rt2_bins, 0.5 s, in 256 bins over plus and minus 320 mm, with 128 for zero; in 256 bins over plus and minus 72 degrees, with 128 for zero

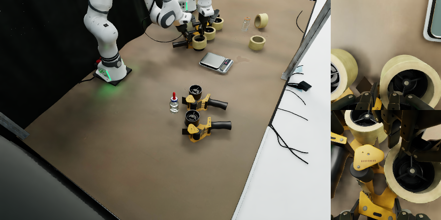R 270 1 63, 24 35 -91, 83 -56 0, 59. L 353 60 90, 0 0 -100, 9 -100 0, 23. Camera 851 -1134 867, -37 48 -80, 84 54 -6

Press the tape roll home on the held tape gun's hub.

0 128 128 128 128 128 128 201 128 124 137 128 132 129 44
